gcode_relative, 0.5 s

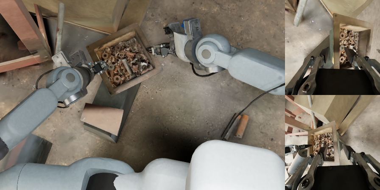R 491 194 286, 20 58 -79, 53 -74 -41, 51. L 393 359 250, 45 -18 -88, 55 -72 42, 51. Camera -2 139 1686, 23 4 -97, 19 -98 0

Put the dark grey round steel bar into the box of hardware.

T1 G91 G1 X-32.0 Y-60.1 Z7.1 A-3.7 B-3.3 C-10.5 S51.8
T2 G91 G1 X-4.7 Y2.9 Z16.5 A0.0 B-0.1 C0.0 S52.2
